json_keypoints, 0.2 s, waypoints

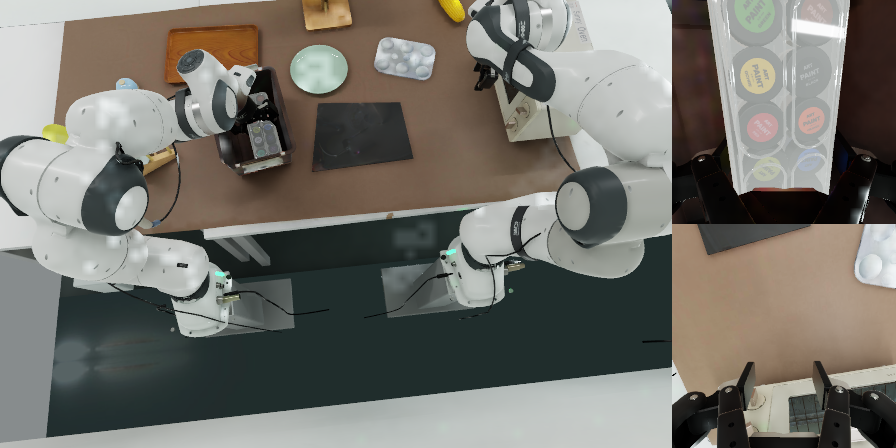R 410 -424 201, -1 0 -100, 98 -18 -1, 57. L 418 175 42, 4 -29 -96, 16 -94 29, 83. Camera -209 7 1086, 28 -2 -96, -10 -99 -1
{"right": {"points": [410.5, -424.1, 321.1, 372.0, -416.8, 201.3, 447.6, -430.8, 200.8]}, "left": {"points": [413.5, 209.7, 157.1, 426.1, 126.8, 57.1, 409.6, 223.9, 27.4]}}

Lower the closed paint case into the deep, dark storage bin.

{"right": {"points": [410.5, -424.4, 321.1, 371.7, -416.7, 201.3, 447.8, -430.8, 200.8]}, "left": {"points": [408.5, 211.4, 149.1, 420.3, 147.5, 43.4, 410.9, 207.1, 25.1]}}
